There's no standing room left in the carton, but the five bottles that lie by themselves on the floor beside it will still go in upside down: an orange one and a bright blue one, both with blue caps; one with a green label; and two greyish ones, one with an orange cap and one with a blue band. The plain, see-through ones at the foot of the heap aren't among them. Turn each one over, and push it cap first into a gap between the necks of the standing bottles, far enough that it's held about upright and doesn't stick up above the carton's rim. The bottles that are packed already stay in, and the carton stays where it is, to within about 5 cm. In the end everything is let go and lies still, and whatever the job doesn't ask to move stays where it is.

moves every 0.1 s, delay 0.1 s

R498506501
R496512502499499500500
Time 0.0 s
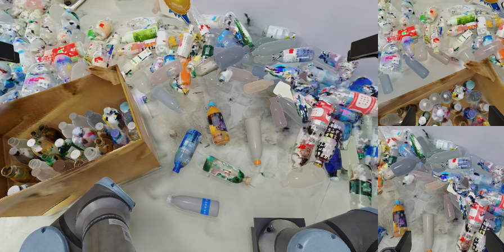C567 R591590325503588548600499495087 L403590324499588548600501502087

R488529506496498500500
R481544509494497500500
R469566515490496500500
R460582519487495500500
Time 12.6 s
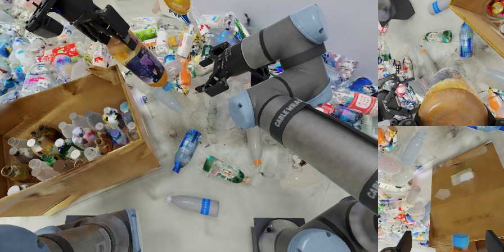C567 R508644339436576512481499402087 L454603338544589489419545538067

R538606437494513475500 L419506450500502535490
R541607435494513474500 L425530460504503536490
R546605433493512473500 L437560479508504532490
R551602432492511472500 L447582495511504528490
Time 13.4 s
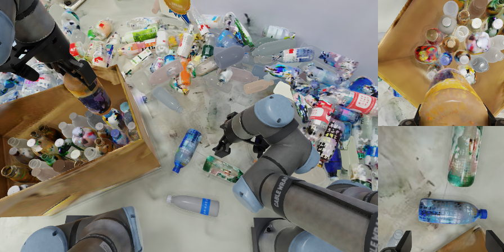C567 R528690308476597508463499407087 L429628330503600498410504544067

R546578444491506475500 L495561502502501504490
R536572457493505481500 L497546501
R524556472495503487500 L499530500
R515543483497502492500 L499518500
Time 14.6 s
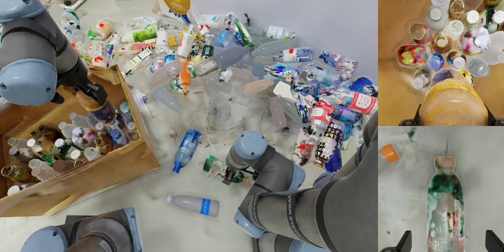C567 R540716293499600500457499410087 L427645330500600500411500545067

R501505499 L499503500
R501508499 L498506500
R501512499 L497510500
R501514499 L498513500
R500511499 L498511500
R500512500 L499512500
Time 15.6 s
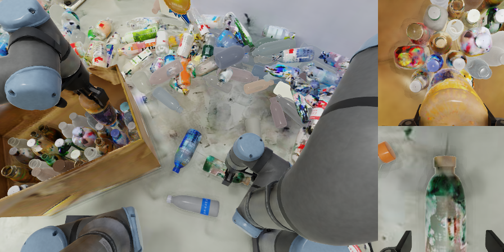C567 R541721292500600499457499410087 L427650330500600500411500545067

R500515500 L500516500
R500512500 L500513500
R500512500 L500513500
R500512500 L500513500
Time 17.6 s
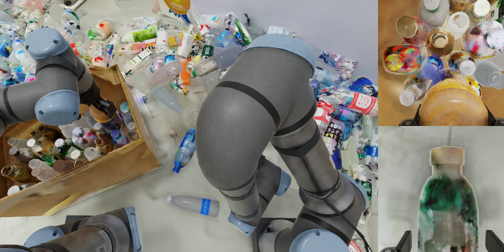C567 R541737292500600499457499410087 L427668330500600500411500545067

R500503500 L500513500
L500513500
L500514500
L500515500
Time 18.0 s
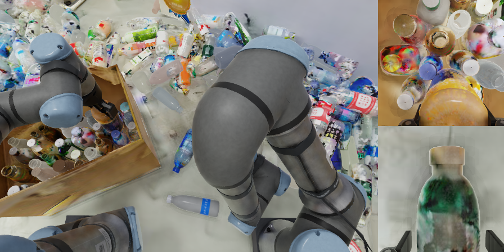C567 R541738292500600499457499410087 L427671330500600500411500545067

L500512500
L500512500
L501513500
L501514500
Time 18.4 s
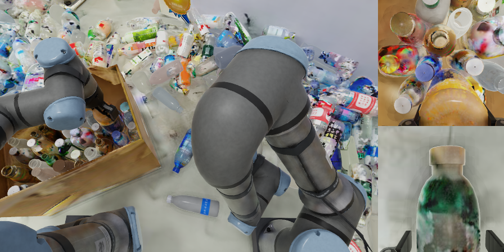C567 R541738292500600499457499410087 L427675330500600500411500545067

L501515500
L500512500
L500512500
L500513500
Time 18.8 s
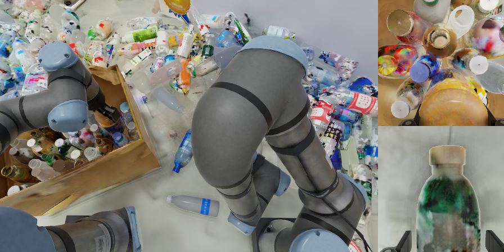C567 R541738292500600499457499410087 L427678330500600500411500545067

L500514500
L500515500
L500512500
L500512500
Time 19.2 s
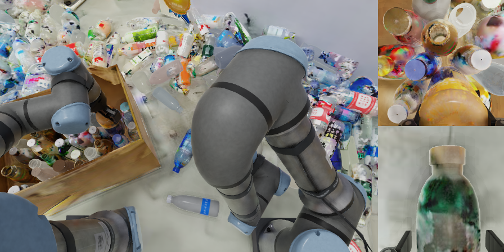C567 R541738292500600499457499410087 L427681330500600500411500545067

L501513500
L501514500
L501515500
L501516500
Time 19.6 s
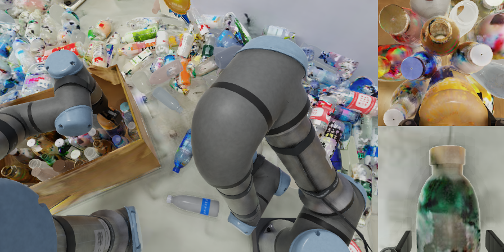C567 R541738292500600499457499410087 L427684330500600500411500545067

L500516500
L500516500
L500516500
L500513500
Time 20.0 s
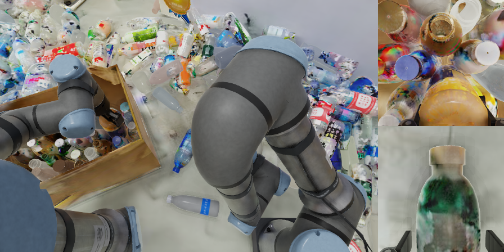C567 R541738292500600499457499410087 L427688330500600500411500545067

L500509500
L500505500
L500502500
L501501500
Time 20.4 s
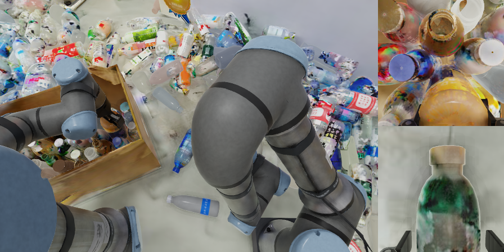C567 R541738292500600499457499410087 L427690330500600500411500545067

hold
hold
R500499500500500500460 L500500500501500500520
R500499500500500500460 L500499500501500500520
R500499500500500500460 L500498500501500500520
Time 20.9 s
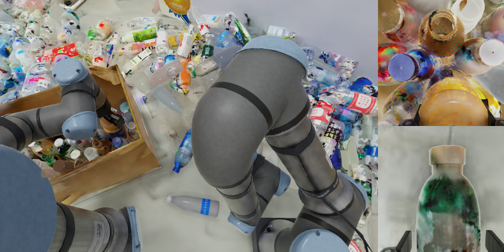C567 R541738292500600500457499410087 L427690330500600500411500545067

R500499500 L500497501500500500520
R500499500500500500460 L500491501500500500515
R500497500500500500460 L500486501
R500491500500500500460 L500466501500499499500
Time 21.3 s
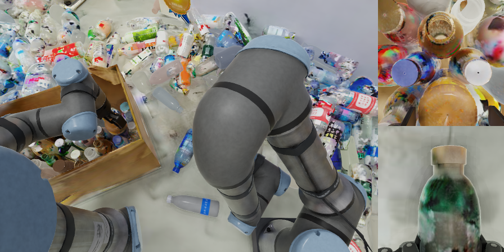C567 R541737292500600500457499410058 L427689330500600500411500545087

R500486500500500500460 L500449500501498499500
R497467504501499501490 L500424496502492496500
R494450507502499503490 L500404493502486494500
R483429519505497509490 L503390491502473489500
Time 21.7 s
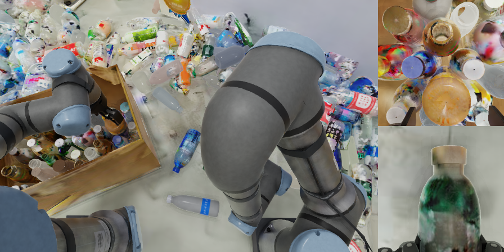C567 R540730293498600500458500409058 L426673330502600500408502540087

R474414531507496515490 L506383490502462485500
R460409546509494523490 L516381502497455482500
R450408558511493528490 L526382515493451479500
R444407565512491531490 L538386530487451476500
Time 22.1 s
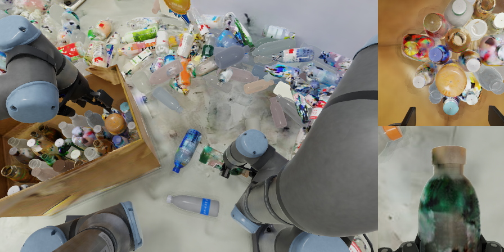C567 R533713301485599505461499408058 L429649329513599502402513512087

R441406570512491531490 L547390541483453474500
R441404570511490530490 L559398548479455473500
R442401569510490528490 L568404552476457471500
R444399567509489526490 L576417551475460471500
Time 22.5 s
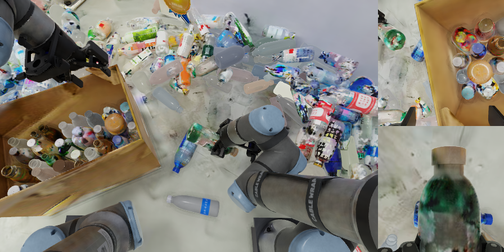C567 R517688319457590512470499405058 L443621341538593497413534466087

R446397566508489524490 L581428549475463472500
R448395565506488523490 L577448542478469475500
R449395565506488523490 L572464535482475479500
R451398562505488522490 L557481524487482485500
